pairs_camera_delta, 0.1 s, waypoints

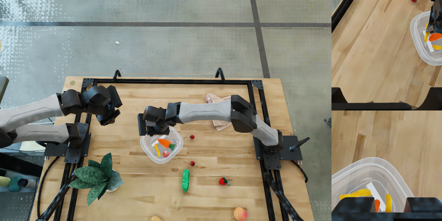R -23 110 1033, -39 43 82, -14 -90 41, 10. L -251 34 974, 46 17 87, 43 82 -38, 45. Camera 1035, -1 -42 -91

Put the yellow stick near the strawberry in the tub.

R: position x=+4 y=+5 z=+22 rotation rx=-0.1 ry=+3.9 rz=-0.2 grip=-10 | L: position x=+0 y=+0 z=+0 rotation rx=-0.4 ry=+0.0 rz=-0.2 grip=-1
